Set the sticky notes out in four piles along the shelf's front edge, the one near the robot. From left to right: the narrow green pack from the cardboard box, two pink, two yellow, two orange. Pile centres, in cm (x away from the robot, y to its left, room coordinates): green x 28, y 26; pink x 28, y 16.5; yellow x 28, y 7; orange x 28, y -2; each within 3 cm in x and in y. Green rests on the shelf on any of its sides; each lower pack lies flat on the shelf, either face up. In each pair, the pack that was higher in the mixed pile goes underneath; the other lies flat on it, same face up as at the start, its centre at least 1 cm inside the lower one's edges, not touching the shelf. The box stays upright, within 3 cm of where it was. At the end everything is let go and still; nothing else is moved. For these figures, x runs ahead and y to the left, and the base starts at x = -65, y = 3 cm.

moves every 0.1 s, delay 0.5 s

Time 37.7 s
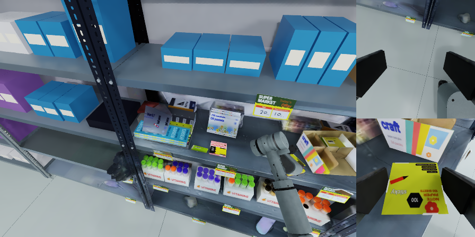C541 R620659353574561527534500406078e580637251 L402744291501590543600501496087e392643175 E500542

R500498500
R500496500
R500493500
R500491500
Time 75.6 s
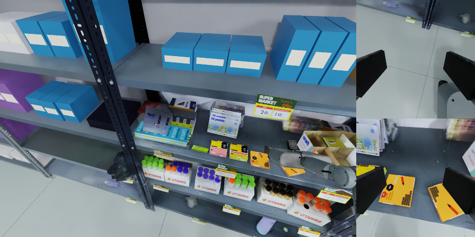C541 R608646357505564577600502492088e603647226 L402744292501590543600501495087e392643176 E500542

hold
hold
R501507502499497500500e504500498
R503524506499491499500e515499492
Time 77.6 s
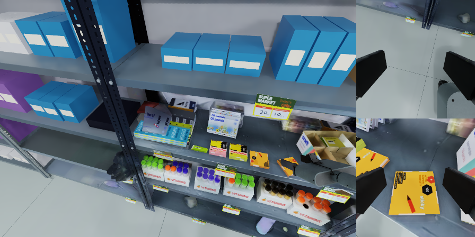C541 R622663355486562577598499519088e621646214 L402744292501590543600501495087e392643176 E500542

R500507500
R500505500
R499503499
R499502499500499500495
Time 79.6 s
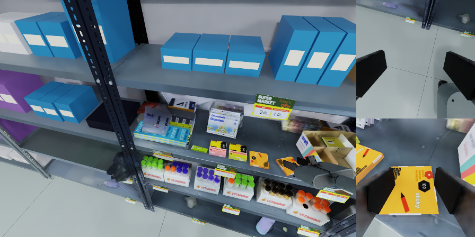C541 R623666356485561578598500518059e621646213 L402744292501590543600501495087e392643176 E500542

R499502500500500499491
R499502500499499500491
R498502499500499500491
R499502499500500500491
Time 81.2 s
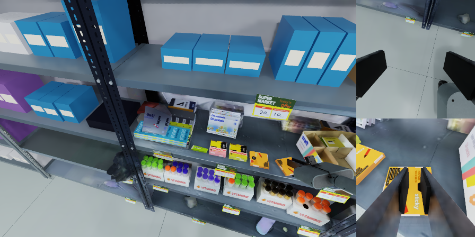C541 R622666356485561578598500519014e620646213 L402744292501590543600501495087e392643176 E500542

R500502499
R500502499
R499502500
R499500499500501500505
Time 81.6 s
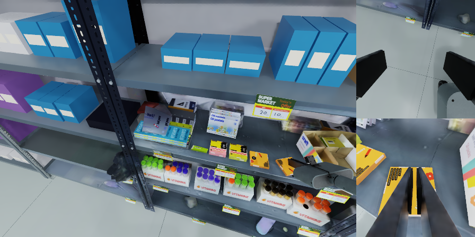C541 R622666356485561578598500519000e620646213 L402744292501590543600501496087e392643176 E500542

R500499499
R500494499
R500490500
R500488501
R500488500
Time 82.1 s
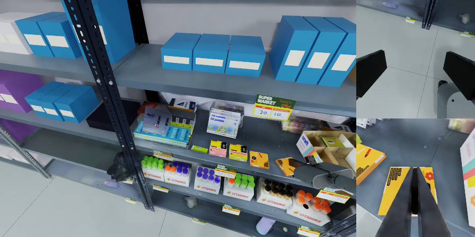C541 R622666356485561578598500519000e621646213 L402744292501590543600501496087e392643176 E500542

R500488500
R500488501
R500492501
R500497500
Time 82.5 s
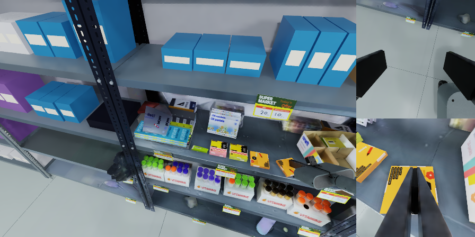C541 R622665355485563576598500519000e621646214 L402744292501590543600501495087e392643176 E500542

hold
hold
hold
R500501498500500500540
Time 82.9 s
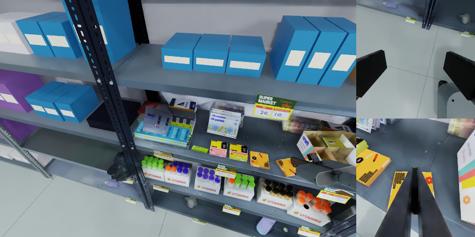C541 R621661355485563577598500519000e622646215 L402744292501590543600501495087e392643176 E500542

R501503495500500500540
R501503495500501500540
R500503496500501500540
R500503496500500500536
R500503495499500500516
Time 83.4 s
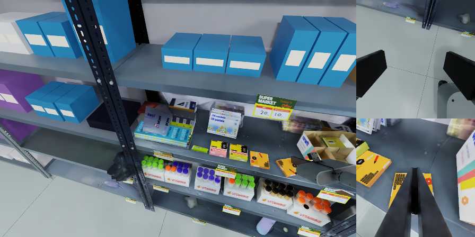C541 R621660355485562577598500519015e622646215 L402744292501590543600501495087e392643176 E500542

R500502496
R500502497
R500502497
R500502497
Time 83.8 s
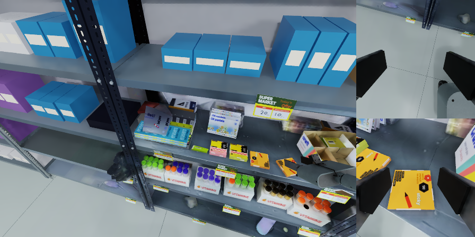C541 R622661353486562577598500519085e622646213 L402744292501590543600501495087e392643176 E500542

R500502498
R500502498500501500500
R500502497
R500501498
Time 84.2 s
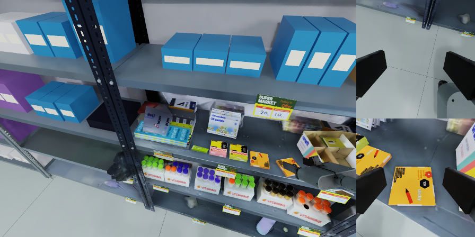C541 R622662352486563576598500519087e622646211 L402744292501590543600501495087e392643176 E500542

R500501499
R500501498
R500502497
R500502498
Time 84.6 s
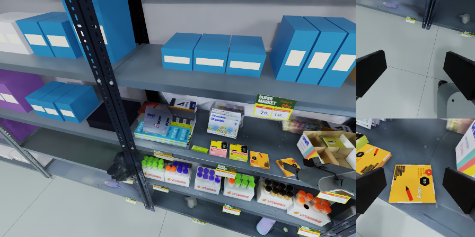C541 R622662351486563577598500518087e621646210 L402744292501590543600501495087e392643176 E500542

R500502498
R500501498
R500502497
R500501498
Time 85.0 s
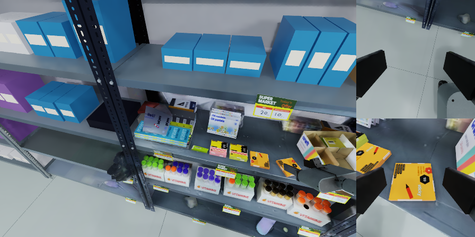C541 R622663350486563576598500518087e621646209 L402744292501590543600501495087e392643176 E500542

hold
hold
hold
hold
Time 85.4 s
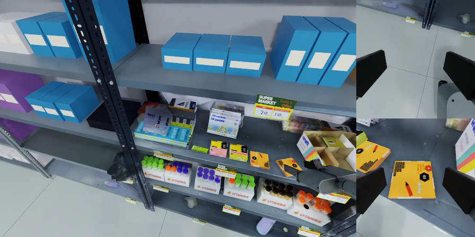C541 R622663349487563576598500518087e621646208 L402744292501590543600501495087e392643176 E500542

hold
hold
R498503499e496501498
R497505499e493502497
R497505499e494502497
R498503500e497501498
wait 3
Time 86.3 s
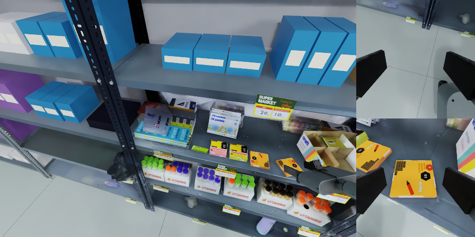C541 R621664349486563577598500518087e620647208 L402744292501590543600501495087e392643176 E500542

hold
R501502500
R502504500
R501507499
R501509499
R500509500
R500508500
R500505499
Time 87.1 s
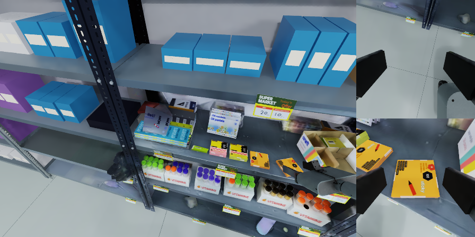C541 R621665349486562577598500518087e619647208 L402744292501590543600501495087e392643176 E500542

R500503499
R500502500501500500495
R500502500501500500495
R500502499500500500491
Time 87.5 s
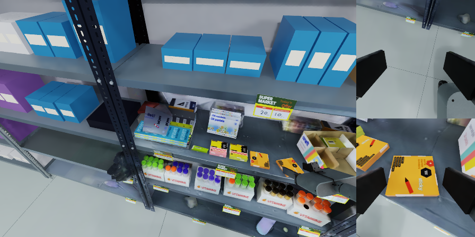C541 R622668349487562577599499517087e619647207 L402744292501590543600501495087e392643176 E500542

R500501499499500500491
R500501500500500500491
R500500500500501500495
R500501500500500500491
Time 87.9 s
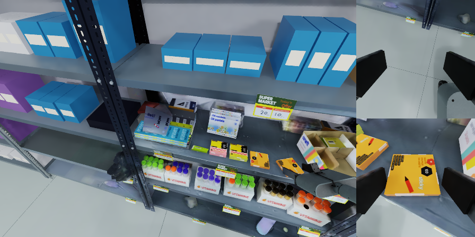C541 R622668349487562578599499517083e619647206 L402744292501590543600501495087e392643176 E500542

R500501500500500501495
R500501499499500500495
R500499500500500500495
R500497500500500500505
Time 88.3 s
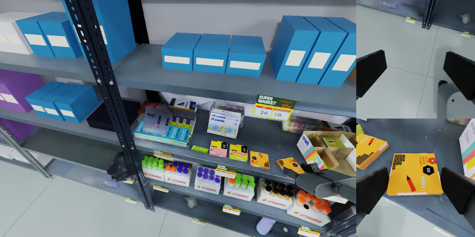C541 R622668349487562577599499517077e618647206 L402744292501590543600501495087e392643176 E500542

R500494499
R500491500
R500490500
R500490500
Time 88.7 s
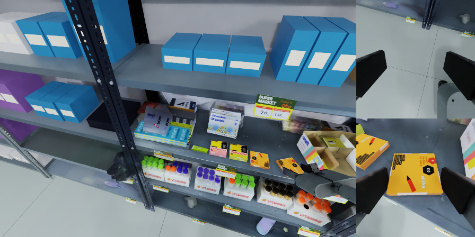C541 R622668349487562577598500517077e618647206 L402744292501590543600501495087e392643176 E500542

R500491500
R500491500
R500495500
hold
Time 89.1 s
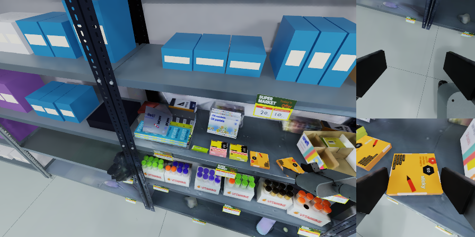C541 R621666348486563577598500518077e619647207 L402744292501590543600501495087e392643176 E500542

hold
hold
R497502501500502500500e495501500
R490504503499507500500e485504502
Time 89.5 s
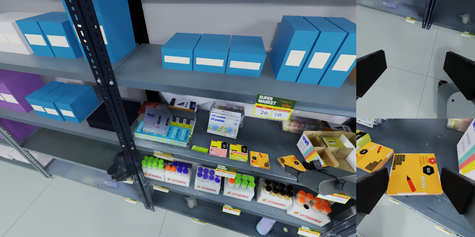C541 R621662348486562577598500518077e619647208 L402744292501590543600501495087e392643176 E500542

R482504504498511500500e474506505
R477499506500512500500e469506506
R481495506501512500500e471504505
R486495503501508500500e480503504
R493497501e492501501
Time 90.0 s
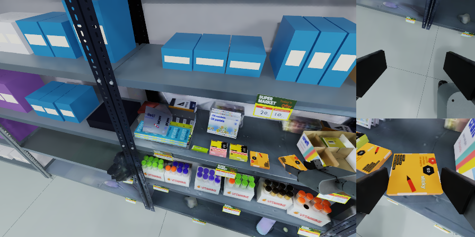C541 R621663349491563577599500512077e616647209 L402744292501590543600501495087e392643176 E500542

hold
hold
hold
hold
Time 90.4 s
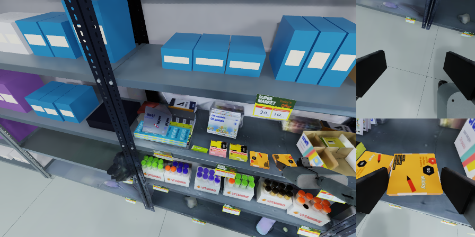C541 R613661351504563578600500495077e607649211 L402744292501590543600501496087e392643176 E500542

R496502501e500500502
R486506503498502501500e496500506
R475510505497505501500e491500511
R467509508497507500500e488500515
R465505509498509500500e487500517
R465500509501509499500e487499516
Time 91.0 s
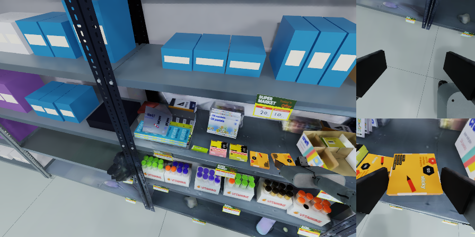C541 R612661352504563578600500495077e605649212 L402744292501590543600501495087e392643176 E500542

R469496508503508499500e488499514
R475494507503506499500e490499512
R485495504502503499500e494499508
R494498502e498500504
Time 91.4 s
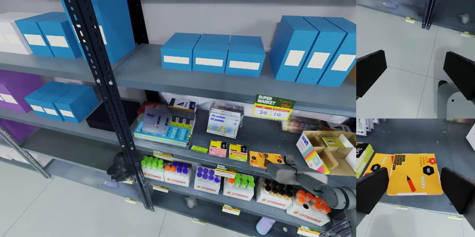C541 R600664355513565575599501483077e601649217 L402744292501590543600501495087e392643176 E500542

hold
hold
hold
hold
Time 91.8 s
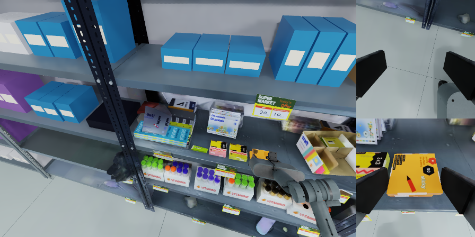C541 R590662358520562576597500474077e598649222 L402744292501590543600501496087e392643176 E500542

R500504500
R500507499
R500507499
R500506500
R500506500
R500505499
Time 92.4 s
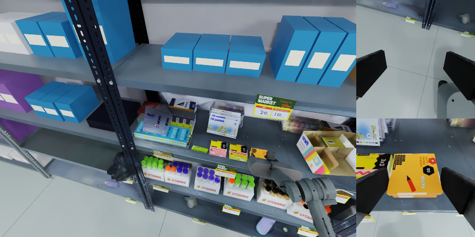C541 R590662358521562576596500474077e597649222 L402744292501590543600501495087e392643176 E500542

R501503499
R500502500
R500503500
R500502500499500500514
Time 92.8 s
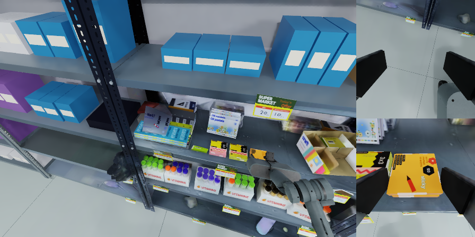C541 R589664359520562576596500474077e597649222 L402744292501590543600501495087e392643176 E500542

R500501499499500500511
hold
hold
hold
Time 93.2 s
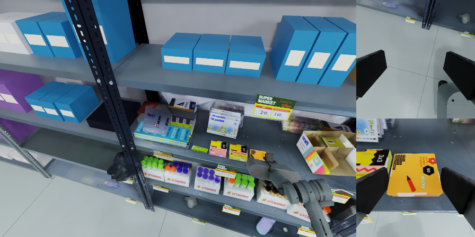C541 R589665359520562576597500474077e597649221 L402744292501590543600501495087e392643176 E500542

hold
R500497500
R500493500
R500492500
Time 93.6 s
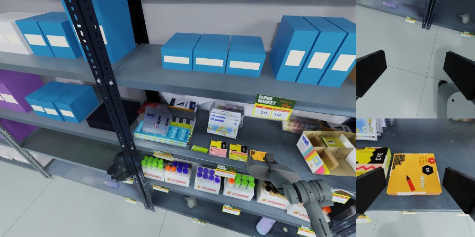C541 R590665358521562575596500474087e597649221 L402744292501590543600501495087e392643176 E500542

R500492500
R500496500
hold
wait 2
R495496496e496500501
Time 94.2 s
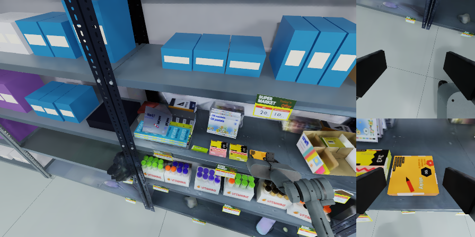C541 R590663358521563575596499474087e597649222 L402744292501590543600501495087e392643176 E500542

R482484487498500500500e488499504
R469472475495500501500e479498508
R462463466495500501500e473497510
R463461462496500502500e473496509
R469467465496499503500e476496508
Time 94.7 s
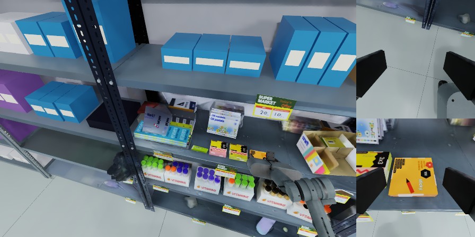C541 R589662357521563575596500474087e595649223 L402744292501590543600501495087e392643176 E500542

R481479478498499502500e484497506
R492492491e493499502
R499499499
hold
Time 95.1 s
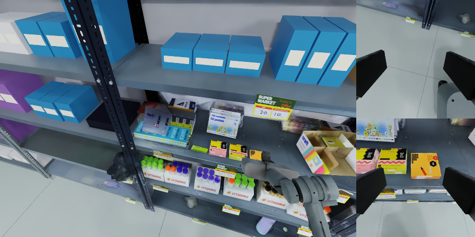C541 R575648344520569569596499473087e588648226 L402744292501590543600501495087e392643176 E500542

hold
hold
hold
hold
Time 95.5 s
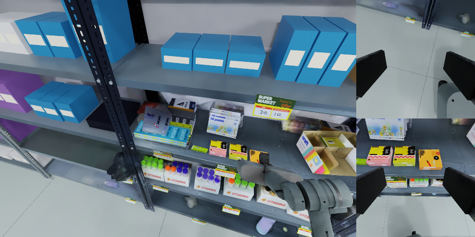C541 R570642338518571568596500474087e583647227 L402744292501590543600501495087e392643176 E500542

hold
hold
hold
hold
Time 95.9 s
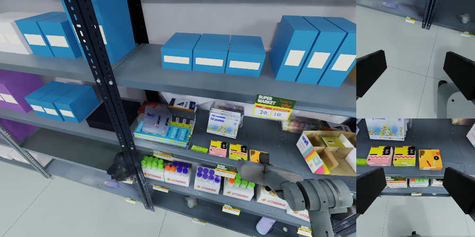C541 R570642338518571568596500474087e583647227 L402744292501590543600501495087e392643176 E500542

hold
hold
hold
hold
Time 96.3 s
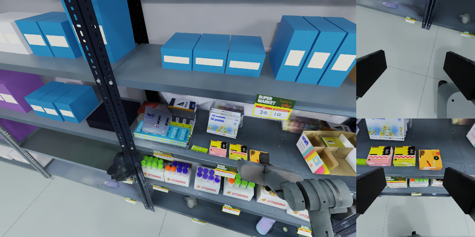C541 R570642338518571568596500474087e583647227 L402744292501590543600501495087e392643176 E500542

done
